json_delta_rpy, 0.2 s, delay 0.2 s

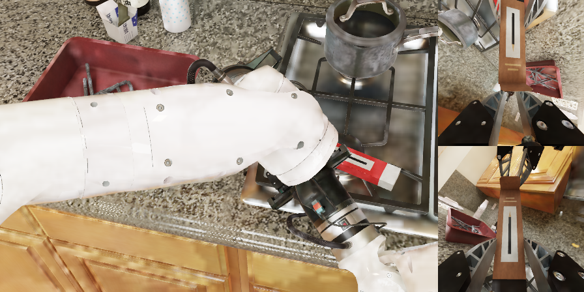R 534 -31 145, 78 56 26, 37 -76 53, 45. L 541 47 258, 75 26 -61, -59 67 -44, 16. Camera -13 -19 839, 60 9 -79, 6 -100 -7

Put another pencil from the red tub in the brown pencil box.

{"right": {"grip": 0.36}, "left": {"position": {"x": -3.2, "y": 21.8, "z": 9.3}, "rotation": {"roll": -3.9, "pitch": 1.4, "yaw": 3.0}, "grip": 0.20}}
